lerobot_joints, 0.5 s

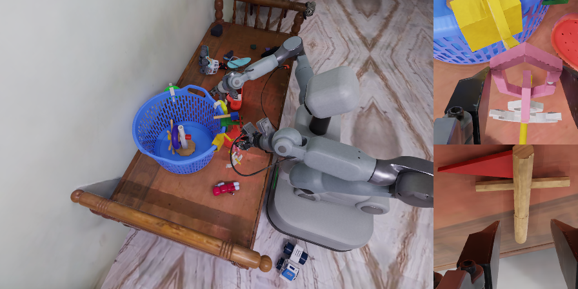R joints -134 -29 84 101 -47 7 -43, 637 -348 63, 70 -10 -71, 24 96 11, 32. L joints 24 79 -35 -139 -153 35 24, 308 116 338, 58 -31 -75, -52 -85 -6, 42. Camera 241 638 1180, 16 -49 -86, -95 -31 0
{"right_j1.pos": -133.7, "right_j2.pos": -28.8, "right_j3.pos": 84.0, "right_j4.pos": 100.7, "right_j5.pos": -47.3, "right_j6.pos": 6.7, "right_j7.pos": -42.9, "right_grip.pos": 32, "left_j1.pos": 23.8, "left_j2.pos": 79.5, "left_j3.pos": -34.7, "left_j4.pos": -138.6, "left_j5.pos": -152.9, "left_j6.pos": 35.5, "left_j7.pos": 24.0, "left_grip.pos": 41}

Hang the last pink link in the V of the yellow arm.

{"right_j1.pos": -133.7, "right_j2.pos": -28.8, "right_j3.pos": 84.0, "right_j4.pos": 100.7, "right_j5.pos": -47.3, "right_j6.pos": 6.7, "right_j7.pos": -42.9, "right_grip.pos": 31, "left_j1.pos": 27.5, "left_j2.pos": 78.5, "left_j3.pos": -35.6, "left_j4.pos": -138.0, "left_j5.pos": -153.8, "left_j6.pos": 33.1, "left_j7.pos": 20.9, "left_grip.pos": 0}
